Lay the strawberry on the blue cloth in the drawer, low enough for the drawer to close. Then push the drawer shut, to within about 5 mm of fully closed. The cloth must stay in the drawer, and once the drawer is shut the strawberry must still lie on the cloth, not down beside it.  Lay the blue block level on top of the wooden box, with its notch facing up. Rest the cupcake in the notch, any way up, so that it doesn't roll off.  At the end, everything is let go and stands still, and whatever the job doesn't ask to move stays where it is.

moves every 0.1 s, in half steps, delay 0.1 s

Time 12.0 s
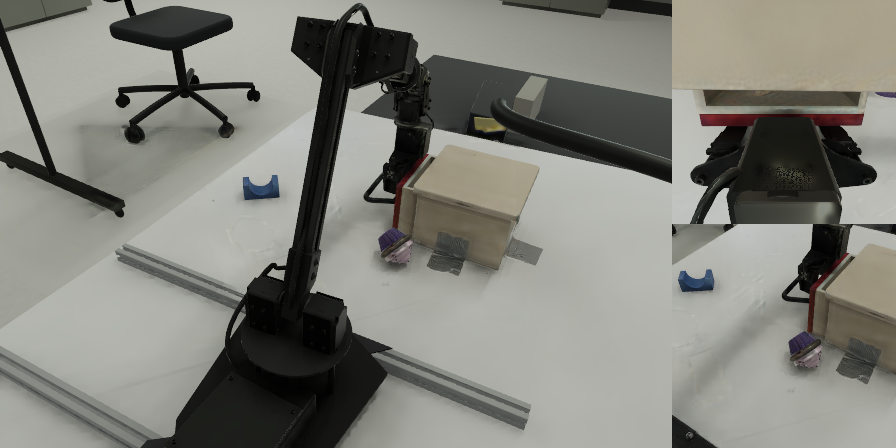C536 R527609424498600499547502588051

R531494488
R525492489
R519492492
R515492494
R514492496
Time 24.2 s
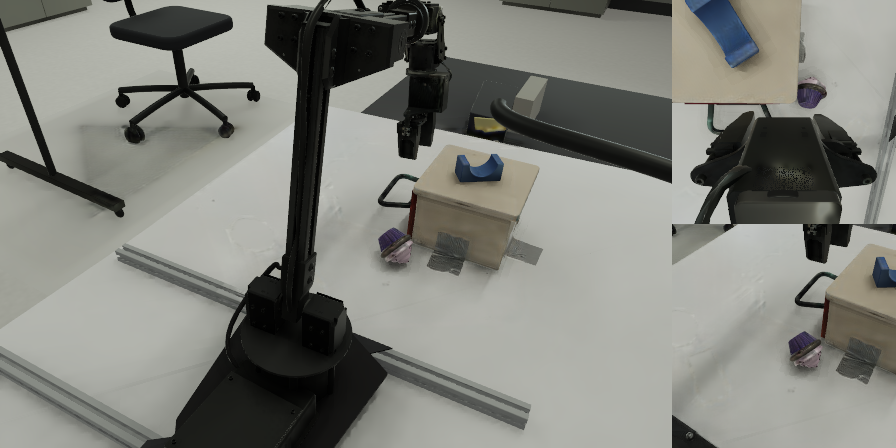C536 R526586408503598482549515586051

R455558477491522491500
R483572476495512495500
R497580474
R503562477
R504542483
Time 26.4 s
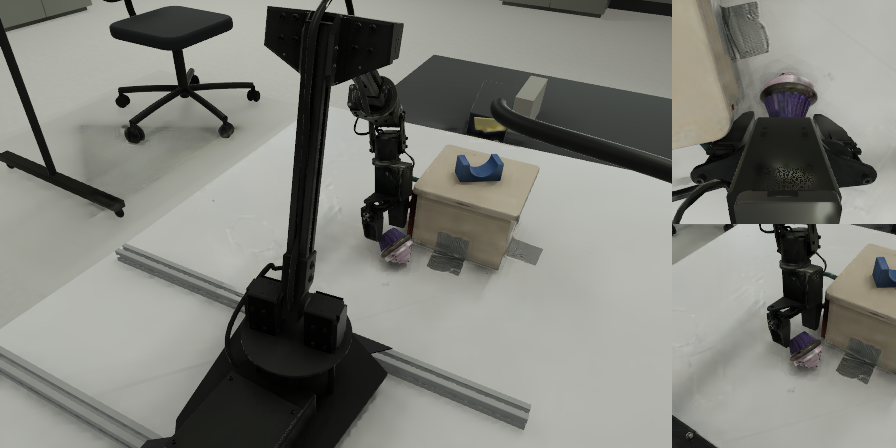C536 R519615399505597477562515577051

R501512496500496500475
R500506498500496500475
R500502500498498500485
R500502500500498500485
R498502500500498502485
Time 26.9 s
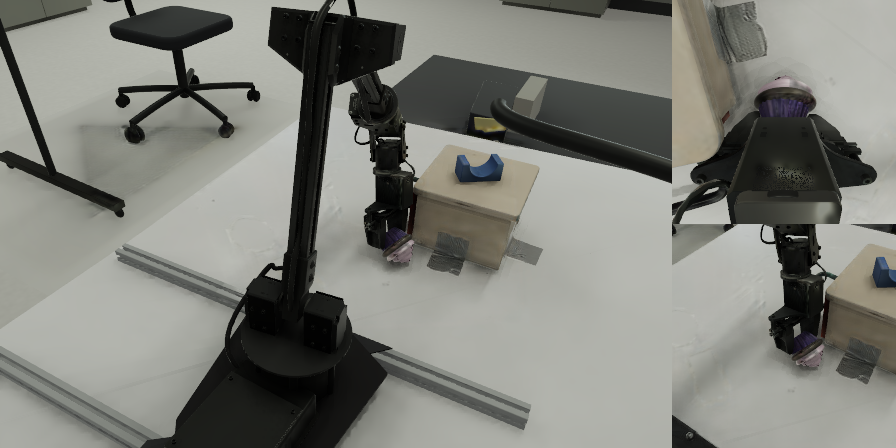C536 R520617398506597477562515577041

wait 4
R500484500
R500466500
R502420504
R502382504
R514356516507500495490
R523350523509498493490
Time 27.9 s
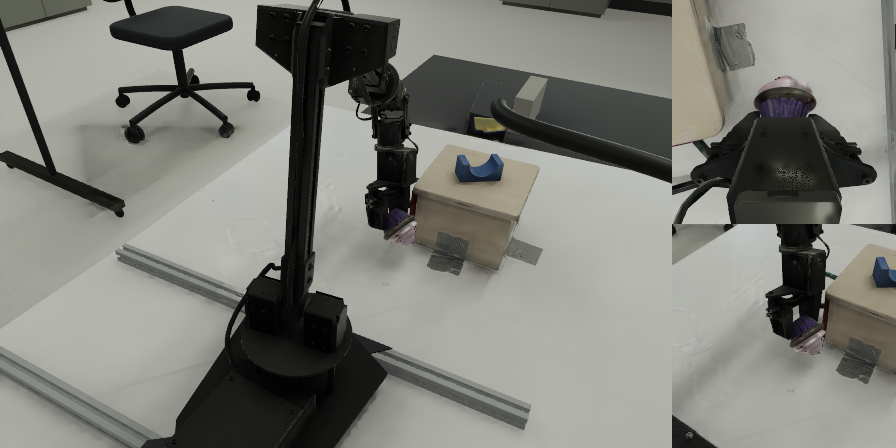C536 R519603396504596471561521577041

R551370536508496487490
R576388547510494481490
R601426554509494475490
R614458560506492471490
R593498549501494478490
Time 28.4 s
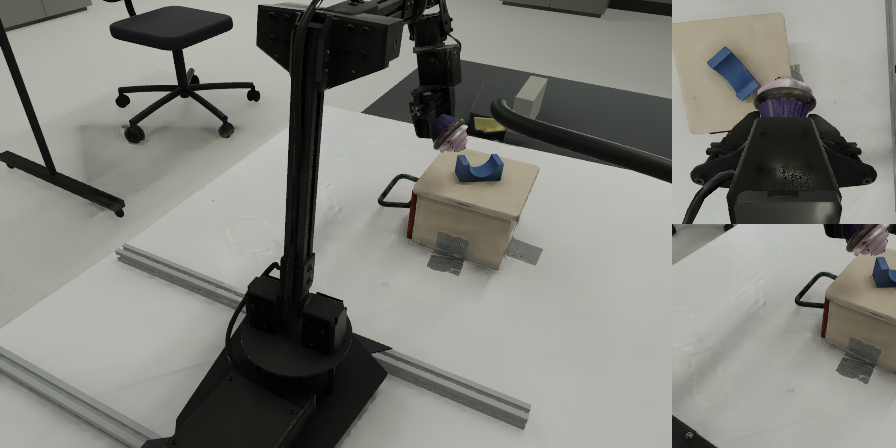C536 R537576407521596481557504582041

R567520538502498486490
R535530520503498492490
R515530508
R504514500
hold
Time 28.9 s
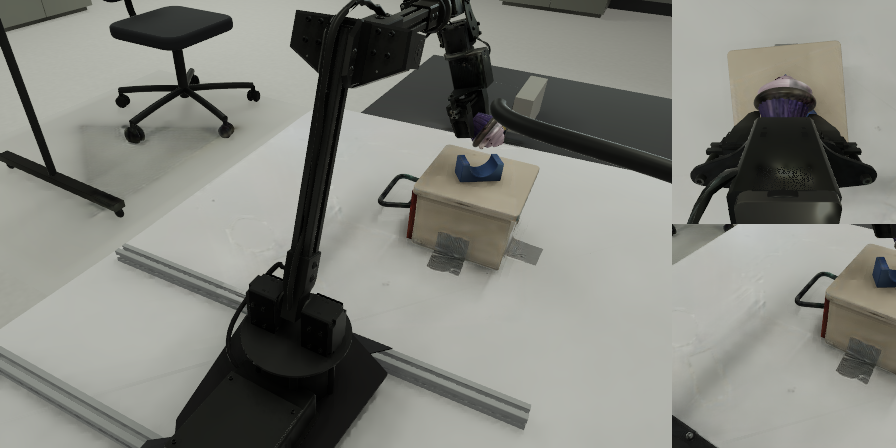C536 R549580414531594483555497584041

hold
R502496500
R502496500
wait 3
R498504498499506504490
R497510494497512508490
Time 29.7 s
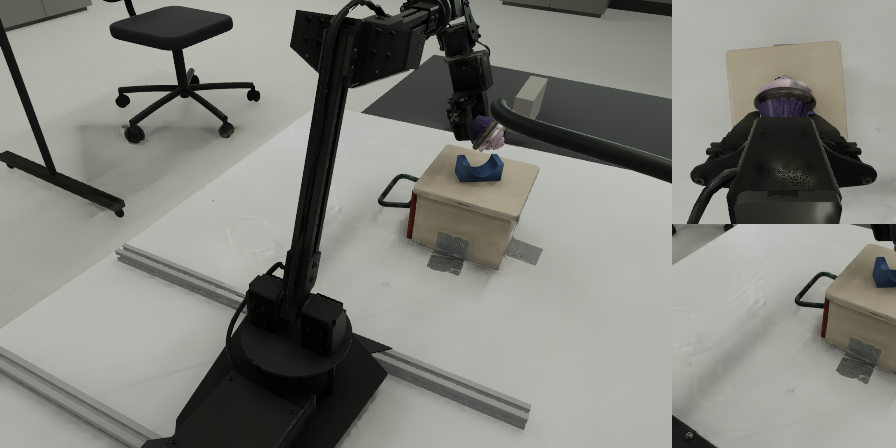C536 R549581414531594483555497583041

R495520495497510508490
R495526493495508509490
R494522497497504506490
R494520499
R494516499
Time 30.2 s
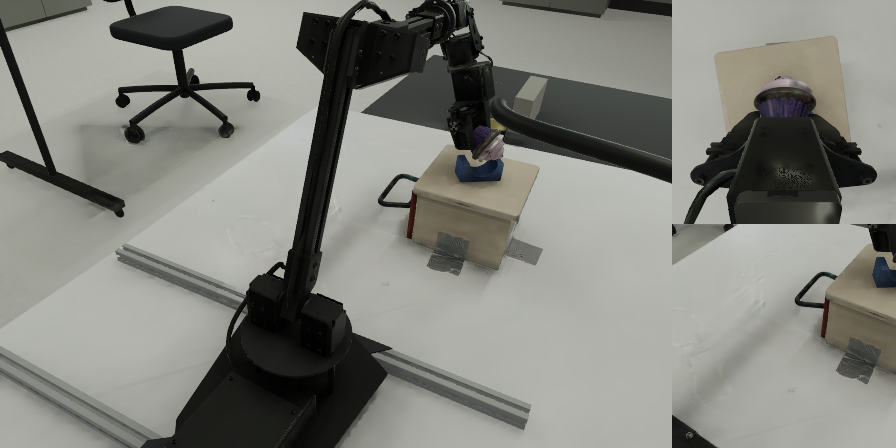C536 R549584413527594479560500580041

R494512499
R494508501
R496506500
R496504500
R496504502
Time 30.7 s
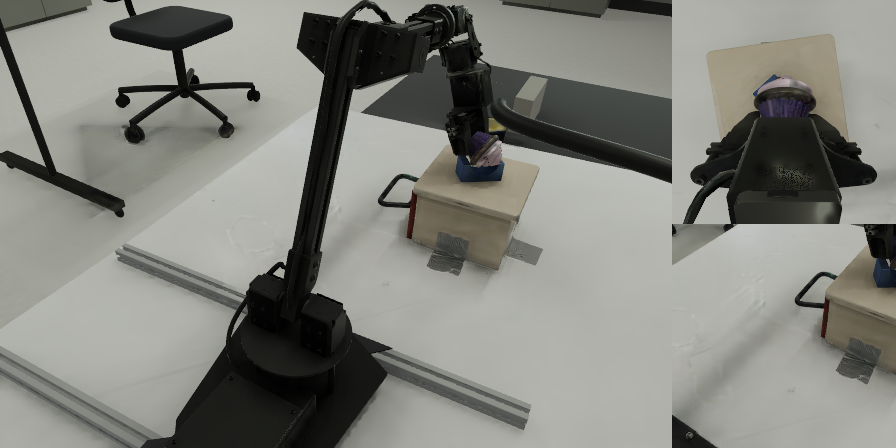C536 R549586412526594478560502580041

R496502502
R496504500
R498504500
hold
R498502500500500500514
R498500500500500500512
R496484502500500500509
R497466504
R491436505507500505500
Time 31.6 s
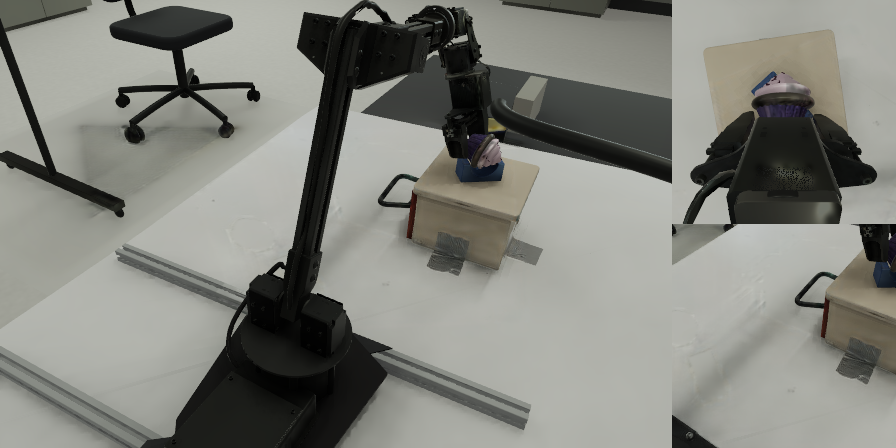C536 R548587412525594478561503579051

R484410504511498511500
R484406500525496521500
R481408496536498532500
R493426489527502523500
R501448488518500512500
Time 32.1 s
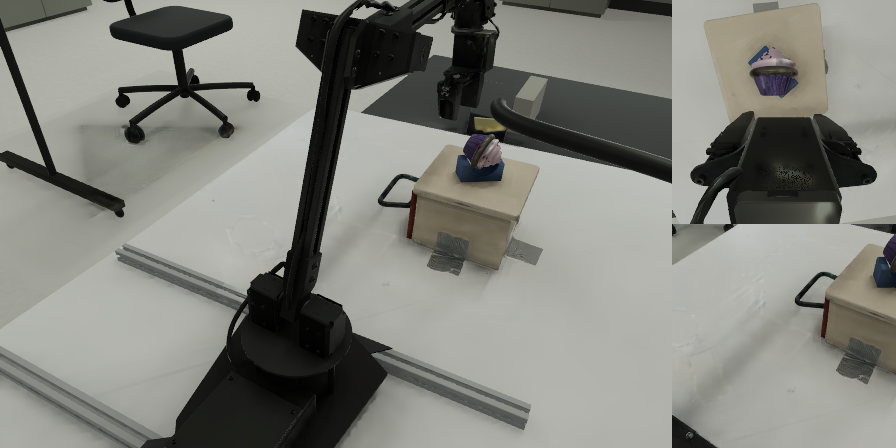C536 R543571414504600493561503579051

R499470492509498505500
R501482494
R501484494
R499484494
R499486494
R501486494
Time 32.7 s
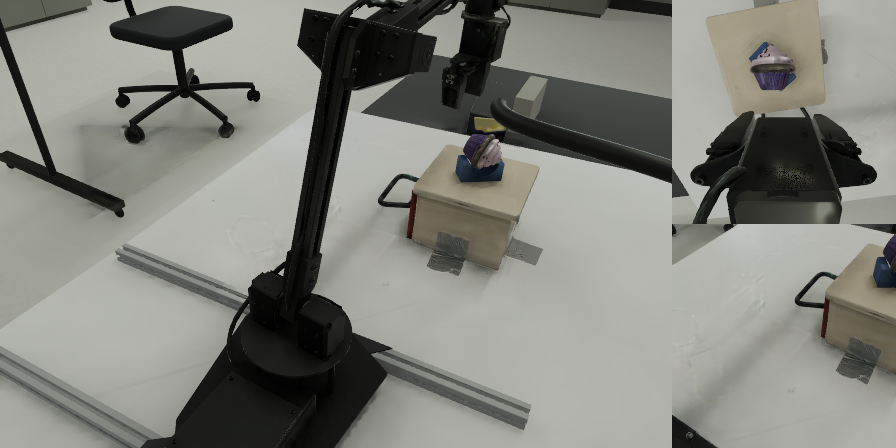C536 R543568413499600499562502579051

R501490496
R500494498
hold
hold
hold
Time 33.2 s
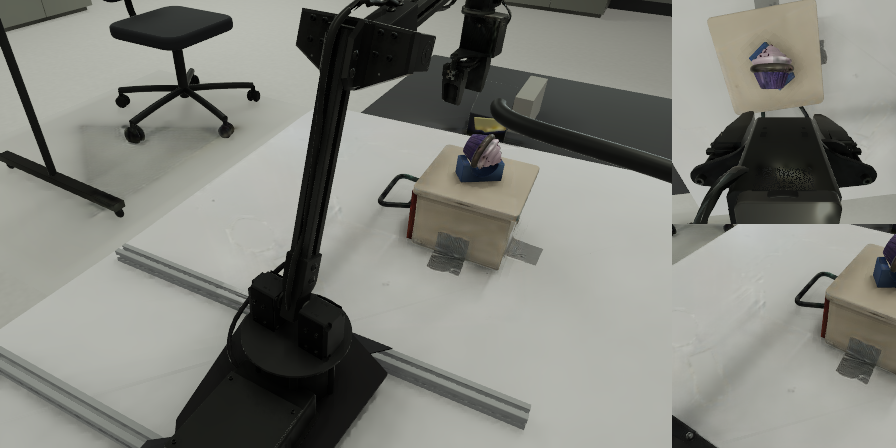C536 R542567413499600499561501579051

hold
hold
hold
hold
hold
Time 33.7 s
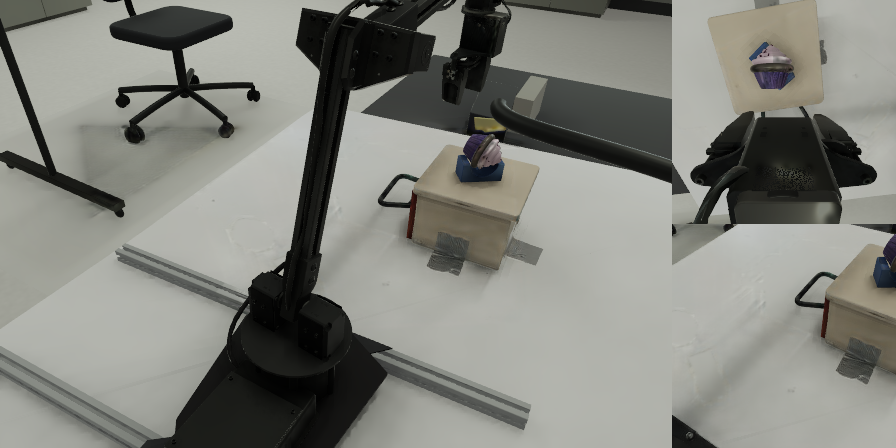C536 R542566413499600500561501579051

hold
hold
hold
hold
hold
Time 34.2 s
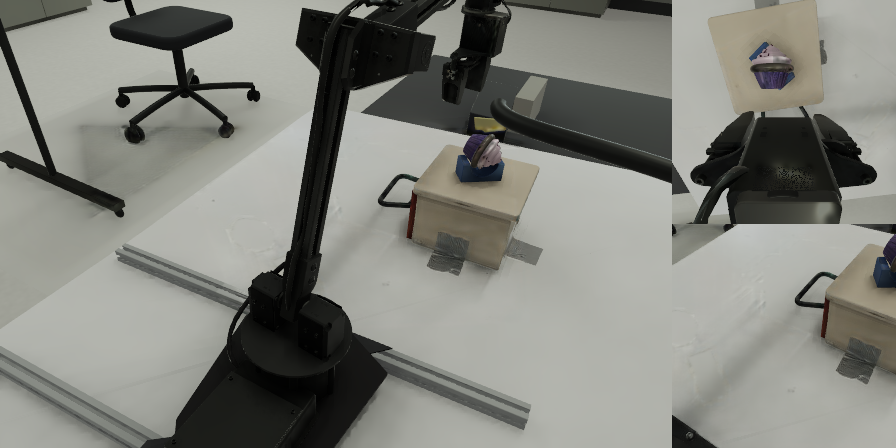C536 R542566413499600500561501579051

done
